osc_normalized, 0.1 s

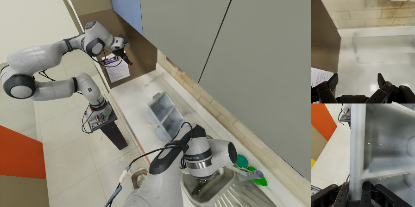R 270 -212 279, -26 52 -82, 95 28 -12, 22. L 351 466 393, 50 0 -86, -3 -100 -2, 89. Camera 84 -341 1009, 30 48 -82, 85 -53 0

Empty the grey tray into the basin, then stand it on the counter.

[0.082, 0.137, -0.037, -0.083, -0.041, -0.020, 0.99, 0.000, 0.000, 0.000, 0.000, 0.000, 0.000, -1.00]
